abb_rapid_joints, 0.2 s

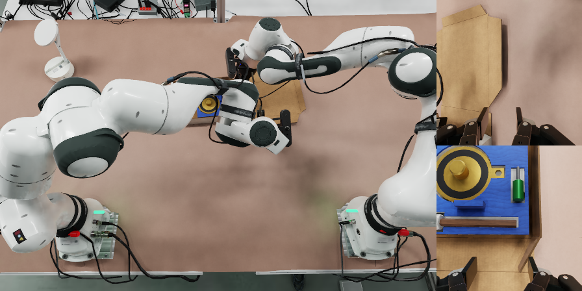R joints -7 63 55 -90 -48 133 -37, 555 -64 46, -4 26 -96, 99 10 -1, 70. L joints -59 38 -13 -96 53 142 -19, 320 -144 111, 43 -13 -89, -90 -6 -43, 40. Camera -91 14 1037, 34 1 -94, 0 -100 -1
T_ROB_R: MoveAbsJ [-6.9,62.8,55.0,-89.6,-47.6,132.6,-36.8], vmax, fine, tool0;
T_ROB_R: g_MoveTo 69.5;
T_ROB_L: MoveAbsJ [-59.0,38.4,-12.8,-95.8,52.6,142.2,-19.1], vmax, fine, tool0;
T_ROB_L: g_MoveTo 39.8;

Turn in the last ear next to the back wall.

T_ROB_R: MoveAbsJ [-5.9,61.6,53.6,-93.0,-49.1,135.7,-31.9], vmax, fine, tool0;
T_ROB_R: g_MoveTo 69.9;
T_ROB_L: MoveAbsJ [-61.4,42.8,-12.1,-88.8,53.3,139.6,-19.8], vmax, fine, tool0;
T_ROB_L: g_MoveTo 39.5;
